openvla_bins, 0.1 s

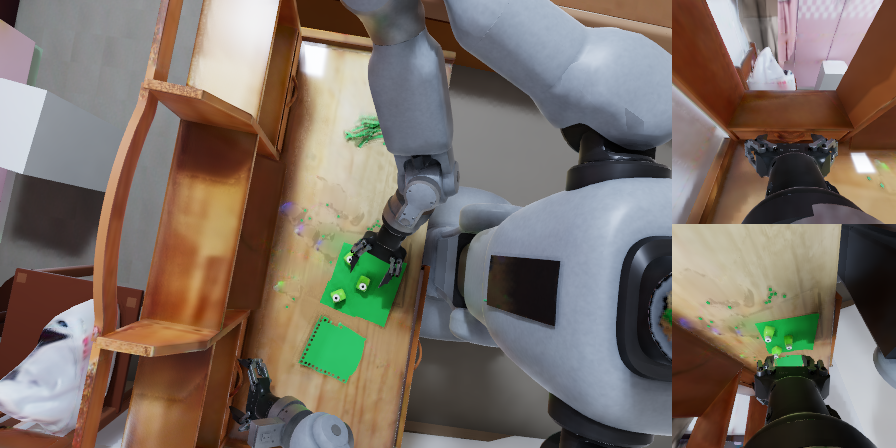R 65 114 916, -30 66 69, 88 47 -8, 65. L -223 346 930, -67 -8 74, 16 -99 4, 102. Camera 992, 0 -4 -100

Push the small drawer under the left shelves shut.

124 104 124 122 142 148 176 136 130 114 128 128 128 254
